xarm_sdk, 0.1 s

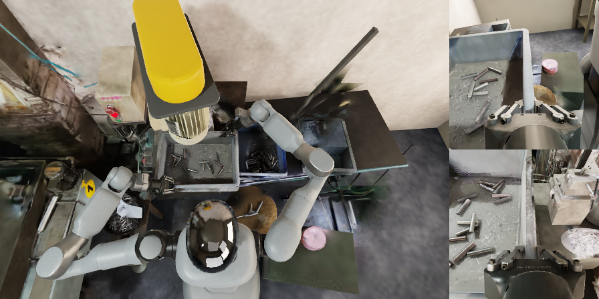R 583 -2 141, 3 66 -75, 100 3 7, 22. L 280 176 138, 10 -78 -62, -99 -3 -13, 20. Camera -91 -33 1233, 47 1 -88, 0 -100 0
right.set_servo_cartesian([583.1, -1.7, 140.7, 174.8, -41.3, 94.9])
right.set_gripper_position(185)
left.set_servo_cartesian([280.5, 176.3, 138.2, -168.1, -50.9, -97.7])
left.set_gripper_position(163)

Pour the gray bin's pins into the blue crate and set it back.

right.set_servo_cartesian([564.3, -56.4, 172.2, 171.3, -42.4, 93.3])
right.set_gripper_position(0)
left.set_servo_cartesian([275.7, 139.7, 155.9, -162.7, -49.8, -105.4])
left.set_gripper_position(0)
